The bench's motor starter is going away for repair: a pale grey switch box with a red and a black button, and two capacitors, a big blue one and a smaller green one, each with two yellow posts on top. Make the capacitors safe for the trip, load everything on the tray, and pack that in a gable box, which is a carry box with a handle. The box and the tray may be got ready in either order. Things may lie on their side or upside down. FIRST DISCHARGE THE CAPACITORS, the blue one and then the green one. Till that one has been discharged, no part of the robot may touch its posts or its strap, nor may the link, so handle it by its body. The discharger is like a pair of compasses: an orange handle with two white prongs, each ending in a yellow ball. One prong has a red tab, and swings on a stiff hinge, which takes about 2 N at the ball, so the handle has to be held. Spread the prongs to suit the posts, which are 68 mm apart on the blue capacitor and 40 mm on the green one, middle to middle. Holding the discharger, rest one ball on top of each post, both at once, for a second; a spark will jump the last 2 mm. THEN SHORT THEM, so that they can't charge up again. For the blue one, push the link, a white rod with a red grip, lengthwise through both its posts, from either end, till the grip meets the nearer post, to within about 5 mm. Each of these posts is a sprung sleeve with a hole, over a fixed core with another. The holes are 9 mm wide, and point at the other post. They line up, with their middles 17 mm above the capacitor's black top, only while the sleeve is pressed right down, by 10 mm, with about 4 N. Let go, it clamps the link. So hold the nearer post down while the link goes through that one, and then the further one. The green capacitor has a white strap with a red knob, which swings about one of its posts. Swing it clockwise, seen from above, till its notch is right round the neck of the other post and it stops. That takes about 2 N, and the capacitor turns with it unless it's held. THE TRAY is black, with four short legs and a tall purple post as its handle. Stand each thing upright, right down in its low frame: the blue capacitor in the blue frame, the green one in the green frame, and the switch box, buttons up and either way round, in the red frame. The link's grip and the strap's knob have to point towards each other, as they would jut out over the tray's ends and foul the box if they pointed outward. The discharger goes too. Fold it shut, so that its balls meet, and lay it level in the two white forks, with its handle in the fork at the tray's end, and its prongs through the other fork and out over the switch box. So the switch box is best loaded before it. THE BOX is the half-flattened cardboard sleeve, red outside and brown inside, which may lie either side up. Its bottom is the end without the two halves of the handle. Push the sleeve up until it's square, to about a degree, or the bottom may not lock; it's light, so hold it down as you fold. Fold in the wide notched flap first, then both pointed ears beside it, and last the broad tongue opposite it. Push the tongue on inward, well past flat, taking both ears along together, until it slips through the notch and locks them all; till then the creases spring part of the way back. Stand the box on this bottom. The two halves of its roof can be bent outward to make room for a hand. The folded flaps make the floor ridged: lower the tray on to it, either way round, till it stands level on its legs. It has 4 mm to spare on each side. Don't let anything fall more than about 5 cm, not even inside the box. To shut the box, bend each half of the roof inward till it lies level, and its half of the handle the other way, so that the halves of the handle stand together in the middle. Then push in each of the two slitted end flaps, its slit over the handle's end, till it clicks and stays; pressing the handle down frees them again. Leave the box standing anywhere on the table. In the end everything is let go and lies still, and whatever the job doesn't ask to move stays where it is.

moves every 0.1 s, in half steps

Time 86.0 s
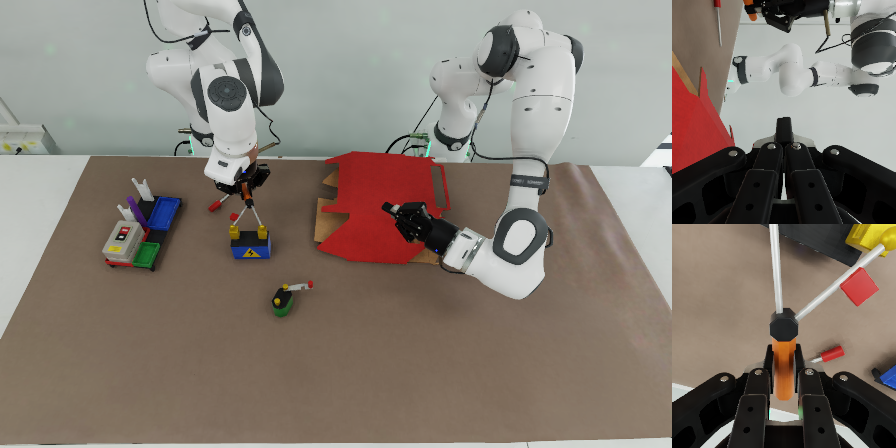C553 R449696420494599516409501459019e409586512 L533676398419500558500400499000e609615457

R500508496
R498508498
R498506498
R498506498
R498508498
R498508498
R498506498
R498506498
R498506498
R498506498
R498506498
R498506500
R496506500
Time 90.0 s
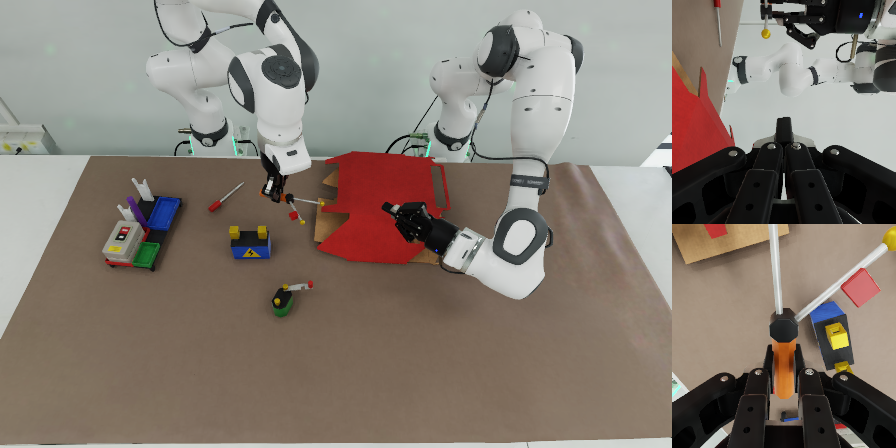C553 R471685409490599503475501403019e413587503 L533676398419500558500400499000e609615457

R550470487500442502490
R550472487502442502490
R550472487502440502490
R544472489502446502490 L476500480500496500499
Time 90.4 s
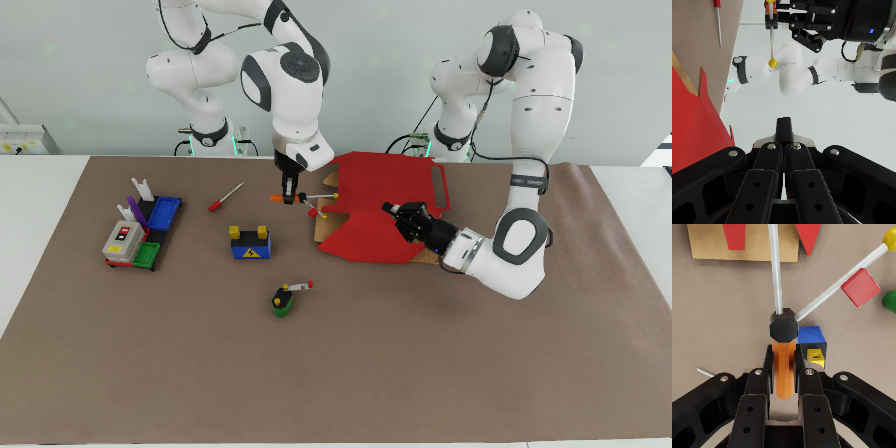C553 R478682405490599499503499400019e414588499 L533676398419500558500400499000e609615457

R540474491502452504490 L453500461500490500499
R534474495502456504490 L431500447500488500499
R524478501502468504490 L443502457502492498499
R526476499502466502490 L435504457502494498499
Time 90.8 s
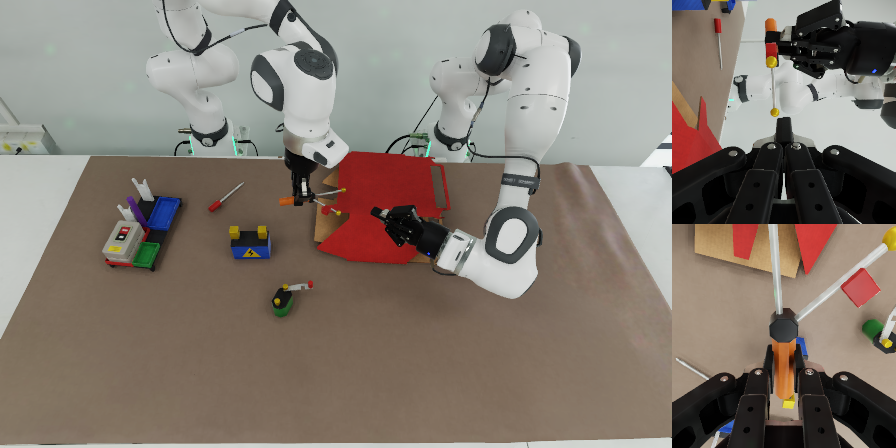C553 R483681403489599497521499402019e416589496 L525675393415500552501400501000e607615457

R530474497502462502490 L427506452504494498499
R528474499502464502490 L431506455504494498499
R522478502502474502490 L422508476
R512482506502484504490 L418508498
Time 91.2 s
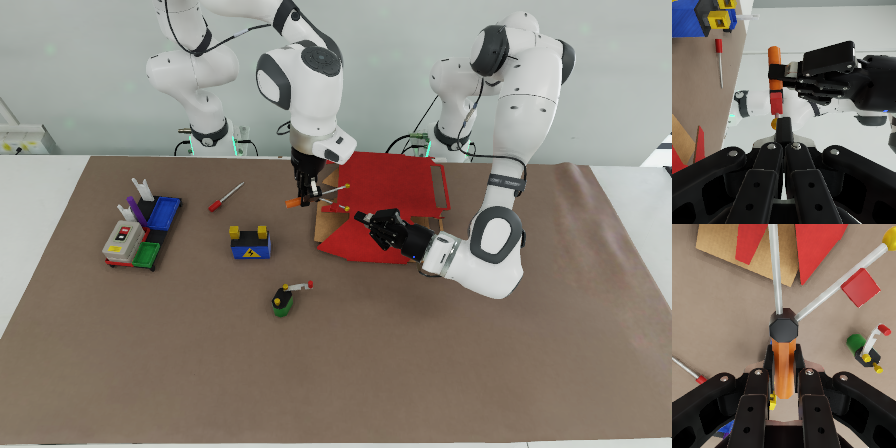C553 R487680402490599495534499406019e417589495 L515675390413500549500400502000e604616456

R506484508502490504490 L418506512
R502484508502492502490 L422506520
R502484510502492502490 L446506515
R500484510502492502490 L456506515
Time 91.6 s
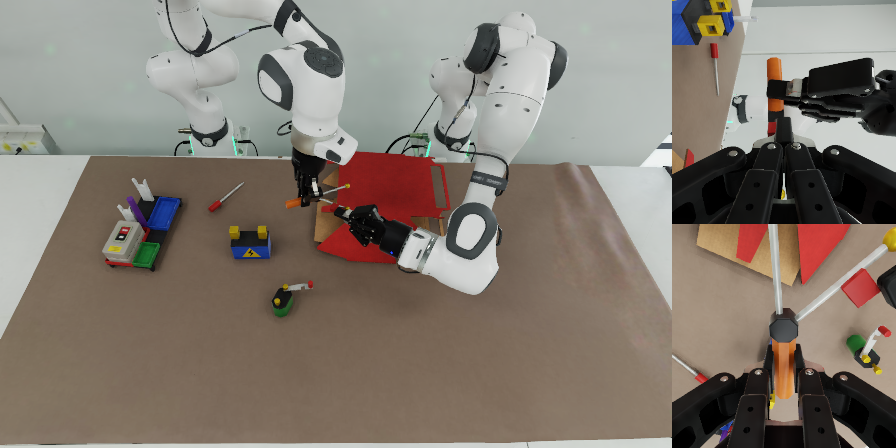C553 R486680402488599495535500406019e417589494 L505676393413500549501400501000e601616456

R504482508500492500490 L464502515
R508482506500494500490 L458500517
R510482508500504498490 L460500517
R514480510500514496490 L464498515
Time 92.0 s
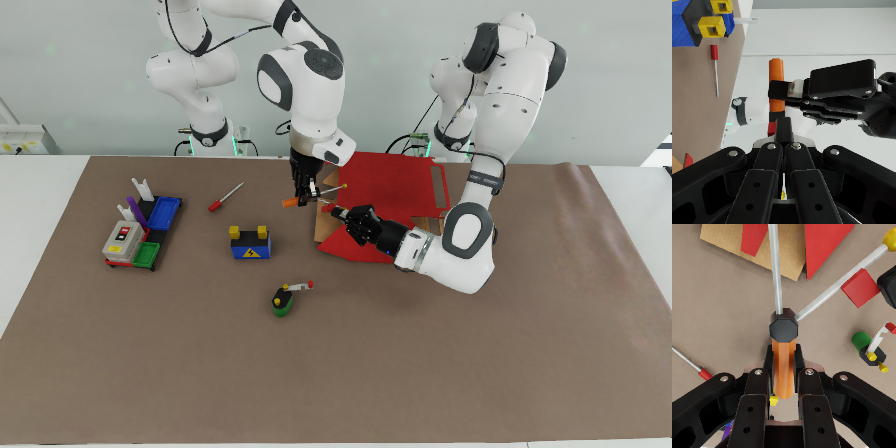C553 R485680402486599497534502406019e417589494 L503677393413500549500400501000e601616456

R516480512498522496490 L470496515
R518480512498528496490 L472494515
R520478514498530494490 L476494517
R520478514498532494490 L478494518
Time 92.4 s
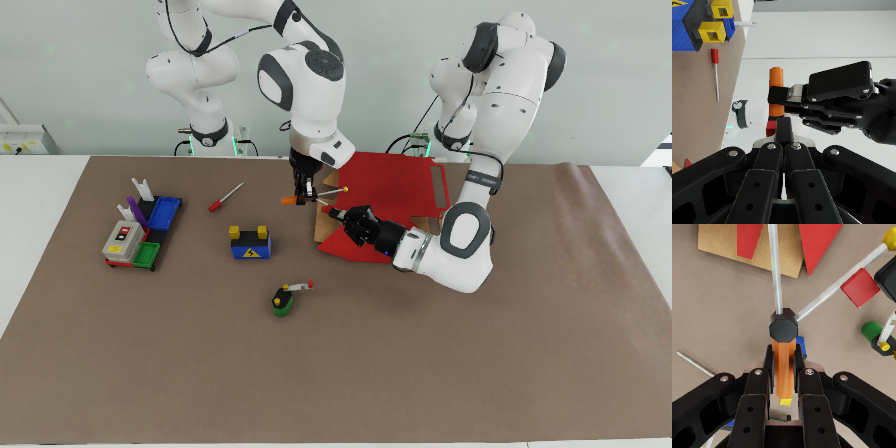C553 R484680404485599498521501402019e417589494 L502677392412500548500400501000e600616456

R520478514498532494490 L480494520
R518478514498534494490 L480494520
R520478512498534492490 L482494520
R520476510498536492490 L484494520
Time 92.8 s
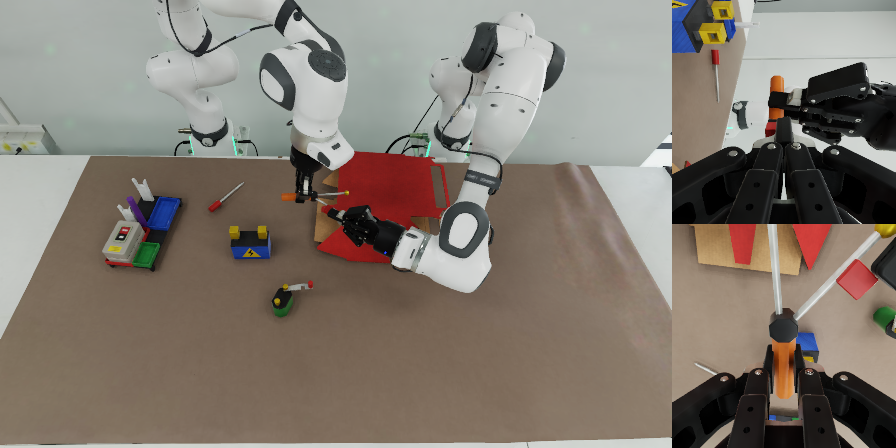C553 R484681405484599499505500400019e417589494 L501677392412500547500400501000e600616456

R522476510498536492490 L484494520
R524476513500536490490 L486494520
R524476513500536490490 L486494520
R526476511500536490490 L486494520
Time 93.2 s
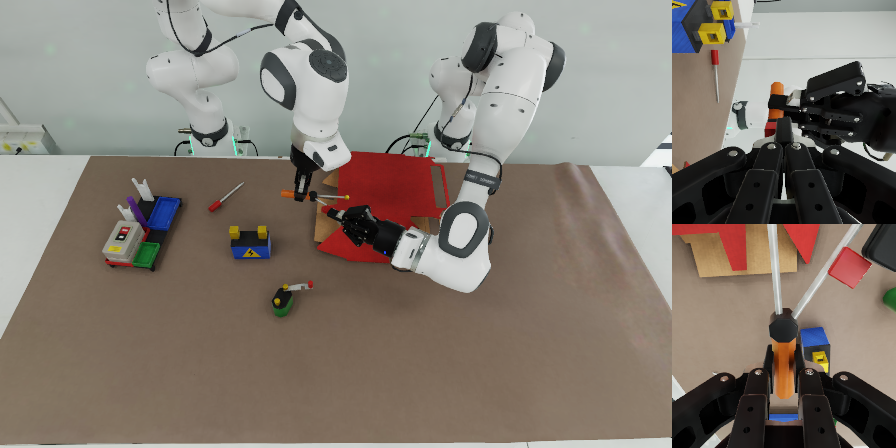C553 R484681407483599501488499401019e417589494 L501677392412500547500400501000e600616456

R526476509500526490490 L486494520
R526476507500516490490 L488494520
R526476503500510488490 L488494518
R528476501500506488490 L490494518
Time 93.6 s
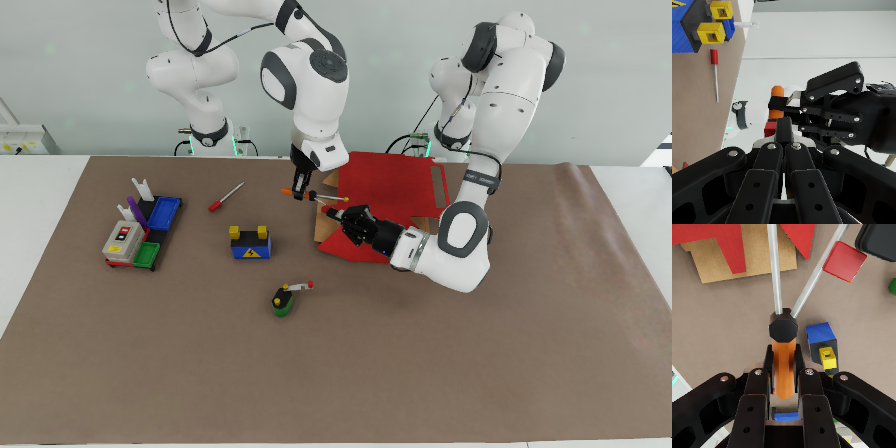C553 R484681408483598502481499402019e417589494 L501677393412500548500400501000e600616456

R526476501500506488490 L490494518
R526476501500504488490 L490494518
R526476501500504488490 L490494518
R526476501500504488490 L490494518
R526476499500504488490 L490494518
R526476499500504488490 L490494518
R526476499500504488490 L490494518
R526476501500504488490 L490494518
R526476499500504488490 L490494518
R526476499500504488490 L498494504
R526476499500504488490 L508494490
R526476499500504488490 L522494476
R526478501500504488490 L537496465
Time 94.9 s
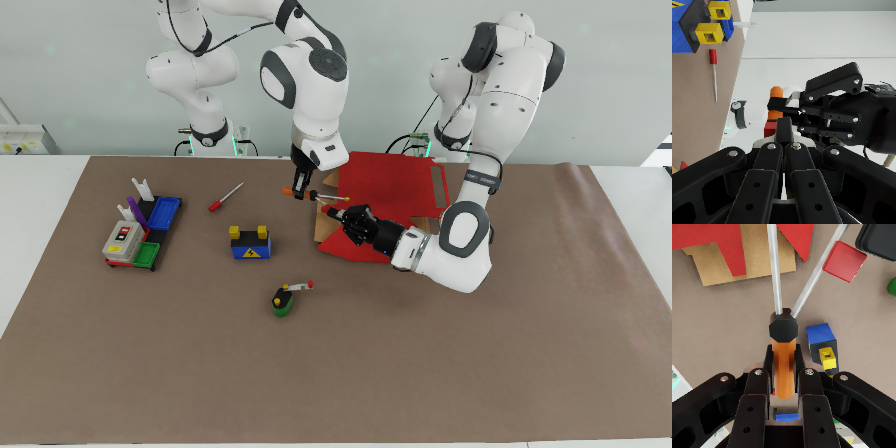C553 R485680407484599502480499402019e417589494 L502675392412500548500400500001e600617456

R522482502500502490490 L559500453
R514488504 L579510444
R506496510 L587516444
R482512494 L601520450
